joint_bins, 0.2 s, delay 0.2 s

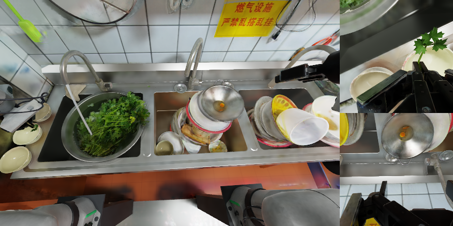R joints -1 -64 -8 -159 -4 127 -5, 353 -404 634, 51 2 -86, -1 100 1, 88. L joints -4 -2 37 -150 23 154 -52, 377 619 335, 1 18 -98, -91 42 7, 5. Camera 74 -3 937, 50 -6 -87, -6 -100 3

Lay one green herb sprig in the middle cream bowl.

128 128 128 128 128 128 128 255 129 129 128 128 127 128 130 14
